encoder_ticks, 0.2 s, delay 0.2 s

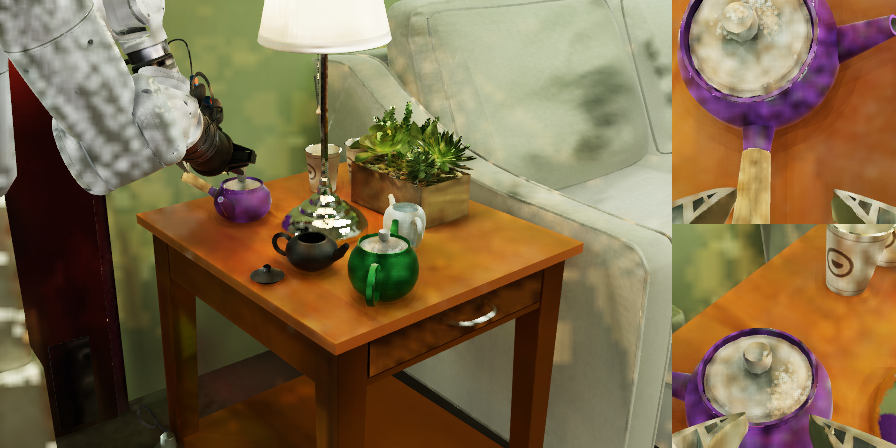R joints -64 -92 24 -69 36 27 -25, 465 246 107, 64 50 -58, 62 -79 0, 34. L joints 78 -51 -88 -80 34 24 -79, 444 363 103, 25 -20 -95, -84 -53 -11, 42. Camera -155 -985 576, 52 76 -38, 83 -56 0
1319,999,2322,1261,2458,2354,1759,34,2937,1466,1049,1134,2435,2326,1151,42

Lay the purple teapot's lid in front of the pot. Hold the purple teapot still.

1360,944,2312,1349,2454,2332,1793,34,2890,1524,1132,1175,2404,2341,1171,43
